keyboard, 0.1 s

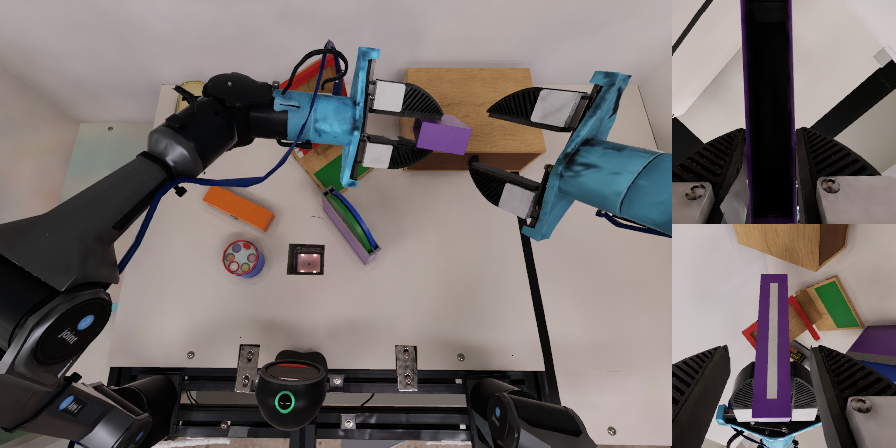R 188 334 200, -44 61 66, -12 69 -72, 55. L 116 349 227, 98 20 2, 13 -69 71, 30. Camera 585, -1 96 28, 100 1 0

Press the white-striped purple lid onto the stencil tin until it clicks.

L> x12
